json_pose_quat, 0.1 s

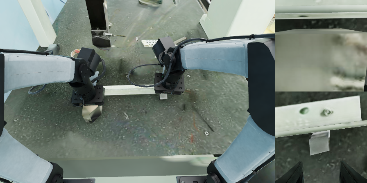R 334 -122 68, 31 -2 -95, -10 -100 -1, 44. L 298 160 47, 26 0 -97, 3 -100 0, 57. Camera -81 4 569, 64 -2 -77, -3 -100 1
{"right": {"position": [0.334, -0.122, 0.068], "rotation": [0.005, 0.986, -0.049, 0.157], "gripper": 0.044}, "left": {"position": [0.298, 0.160, 0.047], "rotation": [0.000, -0.992, -0.013, -0.129], "gripper": 0.057}}

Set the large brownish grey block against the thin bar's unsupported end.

{"right": {"gripper": 0.045}, "left": {"position": [0.299, 0.160, 0.045], "rotation": [0.001, -0.993, -0.013, -0.119], "gripper": 0.016}}
